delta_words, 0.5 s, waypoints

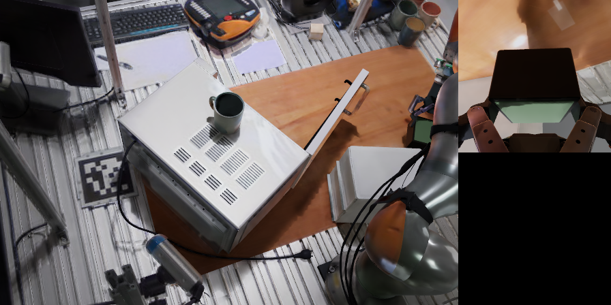R 762 1215 750, -21 77 -60, 95 1 -32, 80. Camera 1330, 8 88 46, 100 -9 0

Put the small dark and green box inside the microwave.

R left 113 up 42 away 158 tipaway 21 cw 4 tipright 2 close 40
